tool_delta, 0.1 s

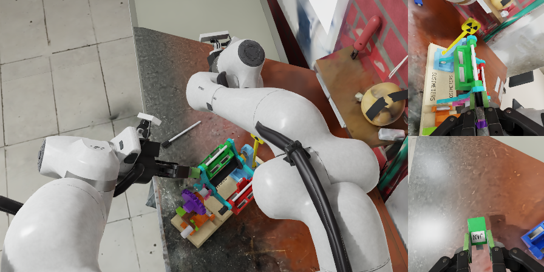R 15 1143 872, -28 87 41, 91 11 39, 27. L -26 984 492, 84 52 15, 52 -71 -48, 12. Camera 1208, 0 86 51, 100 0 0

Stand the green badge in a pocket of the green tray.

R495498473508497517473 L500500500500500500488
